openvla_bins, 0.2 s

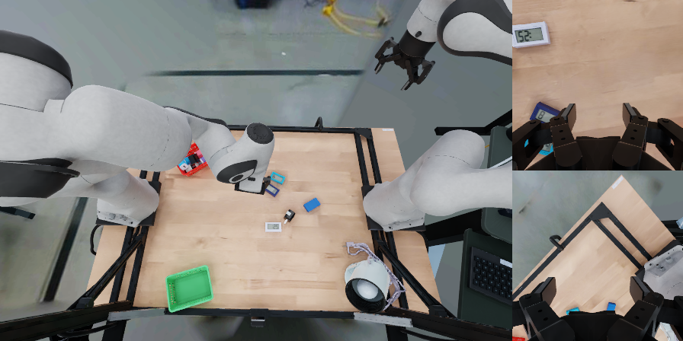R 405 -275 717, -1 41 91, 70 66 -28, 85. L -29 61 871, -12 47 88, -99 -15 -5, 56. Camera 930, 2 -41 -91

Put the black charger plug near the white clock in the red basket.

128 128 128 128 128 128 255 149 139 124 129 137 139 168
